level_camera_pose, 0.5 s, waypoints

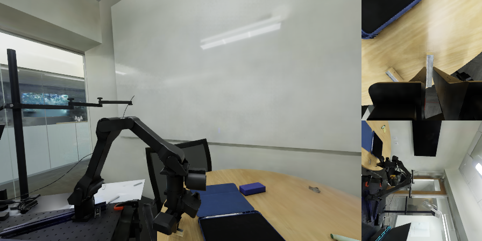R -35 395 462, -3 100 1, -40 0 -92, 8. Camera 436, 0 7 100, 100 4 0
R491599366497600501460500408008

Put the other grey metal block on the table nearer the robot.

R492601363497600499460498408000
